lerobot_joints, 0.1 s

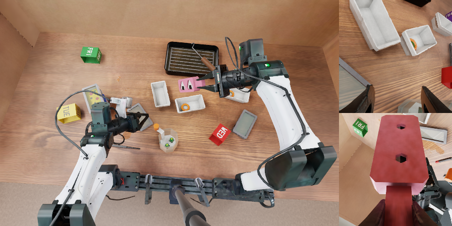R joints 11 93 87 -60 -52 83, 329 -62 273, 11 82 -57, -84 -23 -49, 22. L joints 3 54 20 -11 42 -13, 249 154 126, 57 -63 -52, -26 -74 62, 47. Camera -19 39 858, 37 1 -93, 6 -100 1
{"right_j1.pos": 11.2, "right_j2.pos": 92.7, "right_j3.pos": 86.5, "right_j4.pos": -59.7, "right_j5.pos": -51.5, "right_j6.pos": 82.6, "right_grip.pos": 24, "left_j1.pos": 3.4, "left_j2.pos": 53.5, "left_j3.pos": 20.1, "left_j4.pos": -11.1, "left_j5.pos": 41.6, "left_j6.pos": -12.6, "left_grip.pos": 49}

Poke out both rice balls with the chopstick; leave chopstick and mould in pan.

{"right_j1.pos": 11.2, "right_j2.pos": 92.7, "right_j3.pos": 86.5, "right_j4.pos": -59.7, "right_j5.pos": -51.5, "right_j6.pos": 82.6, "right_grip.pos": 0, "left_j1.pos": 5.2, "left_j2.pos": 51.6, "left_j3.pos": 24.6, "left_j4.pos": -20.8, "left_j5.pos": 38.5, "left_j6.pos": -19.3, "left_grip.pos": 48}
